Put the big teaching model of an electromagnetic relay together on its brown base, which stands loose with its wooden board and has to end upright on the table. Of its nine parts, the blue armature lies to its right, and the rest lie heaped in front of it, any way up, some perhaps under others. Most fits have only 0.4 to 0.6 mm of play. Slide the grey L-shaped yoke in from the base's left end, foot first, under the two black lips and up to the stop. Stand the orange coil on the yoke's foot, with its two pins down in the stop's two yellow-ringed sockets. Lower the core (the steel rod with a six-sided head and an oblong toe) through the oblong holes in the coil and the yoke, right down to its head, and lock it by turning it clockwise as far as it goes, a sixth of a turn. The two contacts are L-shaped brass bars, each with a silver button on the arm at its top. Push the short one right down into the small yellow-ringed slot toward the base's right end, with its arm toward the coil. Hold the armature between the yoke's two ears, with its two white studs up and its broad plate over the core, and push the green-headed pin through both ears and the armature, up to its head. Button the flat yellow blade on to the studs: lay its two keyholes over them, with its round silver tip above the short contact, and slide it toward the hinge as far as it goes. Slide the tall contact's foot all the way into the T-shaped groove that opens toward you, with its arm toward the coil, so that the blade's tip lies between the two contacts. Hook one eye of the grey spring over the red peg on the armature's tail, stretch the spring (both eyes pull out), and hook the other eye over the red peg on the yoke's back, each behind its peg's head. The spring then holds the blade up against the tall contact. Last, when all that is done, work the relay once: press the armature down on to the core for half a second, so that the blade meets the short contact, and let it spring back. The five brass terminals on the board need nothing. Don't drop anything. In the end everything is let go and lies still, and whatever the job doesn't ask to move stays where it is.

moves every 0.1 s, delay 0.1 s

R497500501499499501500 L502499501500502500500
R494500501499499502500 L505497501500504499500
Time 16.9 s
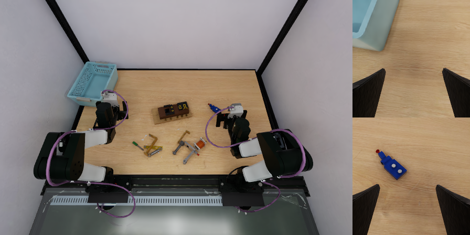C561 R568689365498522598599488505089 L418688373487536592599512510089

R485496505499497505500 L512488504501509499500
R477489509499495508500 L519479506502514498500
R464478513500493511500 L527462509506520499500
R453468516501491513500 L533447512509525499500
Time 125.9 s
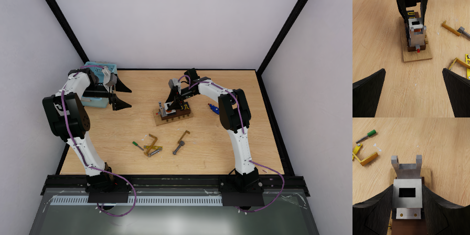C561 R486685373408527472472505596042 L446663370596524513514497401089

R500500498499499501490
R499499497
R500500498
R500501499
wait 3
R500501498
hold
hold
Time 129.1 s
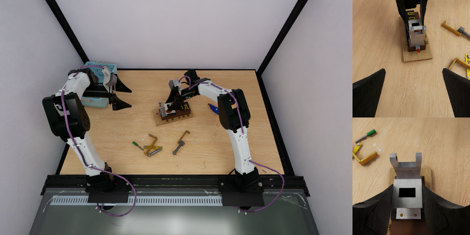C561 R486686374408525471472506596042 L446663370596524513514497401089

hold
hold
hold
R501499500500500499516
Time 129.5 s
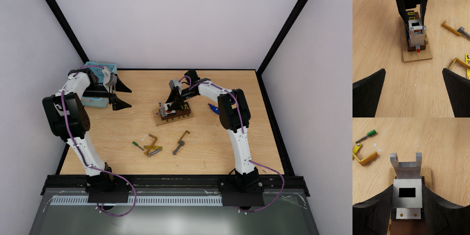C561 R486686374408525471472506596042 L446663370596524513514497401089

R500498500500500500516
R504498499499500500514
R506498500
R513496499499499499500
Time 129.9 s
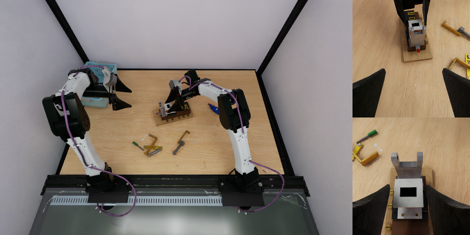C561 R486686373408525471472507596056 L446663370596524513514497401089

R518493499
R524487503
R526484507
R524483509
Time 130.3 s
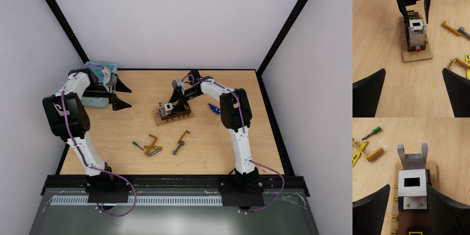C561 R491685373408527470472509596056 L446663370596524513514497401089

R520487510501499502500
R513496507500499502500
R507507505
R504513503495501499500
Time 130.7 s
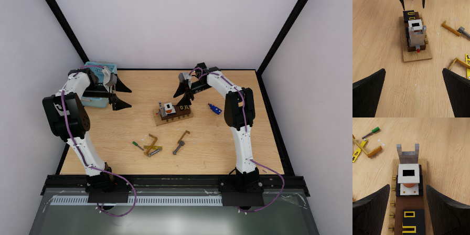C561 R498677377408527473473504596056 L446663370596524513514497401089

R503512504494502496500
R507504503491508490500
R512498502488512484500
R514488498485518479500
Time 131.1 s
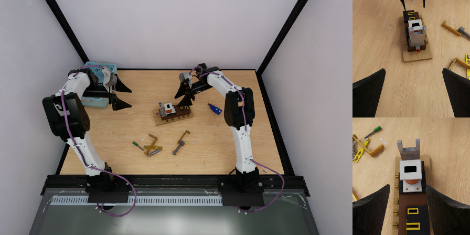C561 R499678377408528473475510596056 L446663370596524513514497401089

R514472497486523477500
R511464493485528477495
R509465490483533477495
R503473486480537479493
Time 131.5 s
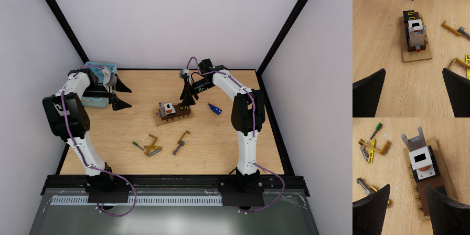C561 R505671372412546485501532595054 L446663370596524513514497401089

R497482480477540481500
R492489477475543484500
R491492477476545487500
R491496478476548490500
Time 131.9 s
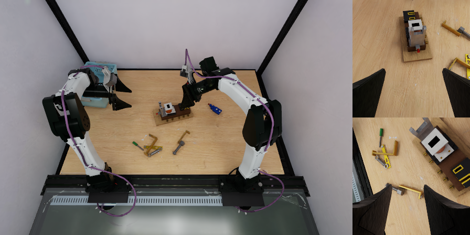C561 R506664361421561501539550577049 L446663370596524513514497401089

R490499479477549493500
R491507480478550495494
R492513481479551497494
R496523482480552498493
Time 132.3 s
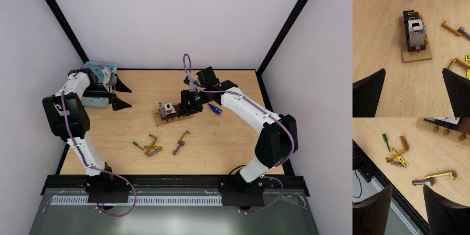C561 R505665348432572515571559538046 L446663370596524513514497401089

R499529484481552500500
R505537486482552500500
R509543487484552500500
R513548490487547500500
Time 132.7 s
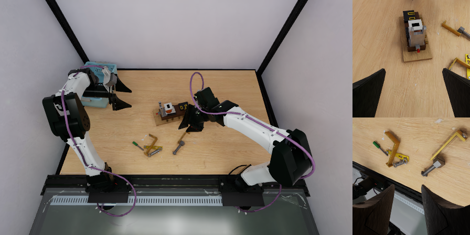C561 R508675336444580523581559494042 L446663370596524513514497401089

R514549491491541499500
R507542500496529499500
R500534507500518499500
R493520514504510500500
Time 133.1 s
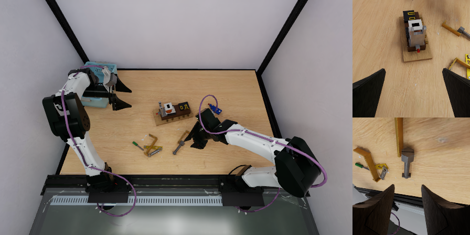C561 R515693325460588526573548451042 L446663370596524513514497401089

R492515515504505499500
R493511513504503499500
R493508511504501498500
R494506510505501498500
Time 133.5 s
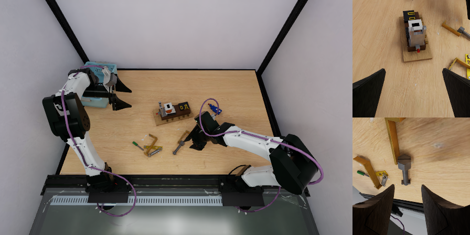C561 R515697326460587528569549447042 L446663370596524513514497401089

R495506509504500498500
R496506509504500498500
R496506509504500498500
R497505508503500498500
